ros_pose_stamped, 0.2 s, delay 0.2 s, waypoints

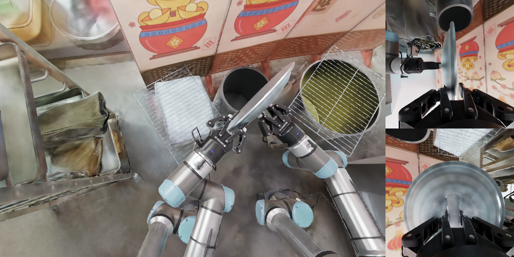R 470 -7 737, 77 63 6, -64 77 0, 32. L 419 93 796, 64 -76 0, 76 64 6, 36. Camera 293 288 1302, 21 -8 -97, -11 -99 6
right_pose: {position: {x: 0.4705, y: -0.0067, z: 0.7370}, orientation: {x: -0.231, y: 0.647, z: 0.246, w: 0.684}}
right_gripper: {position: 0.0317}
left_pose: {position: {x: 0.4188, y: 0.0932, z: 0.7959}, orientation: {x: 0.316, y: 0.631, z: -0.280, w: 0.650}}
left_gripper: {position: 0.0360}

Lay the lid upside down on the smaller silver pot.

right_pose: {position: {x: 0.4778, y: 0.0046, z: 0.7390}, orientation: {x: -0.172, y: 0.474, z: 0.296, w: 0.811}}
right_gripper: {position: 0.0012}
left_pose: {position: {x: 0.4097, y: 0.0841, z: 0.8019}, orientation: {x: 0.449, y: 0.548, z: -0.129, w: 0.694}}
left_gripper: {position: 0.0000}
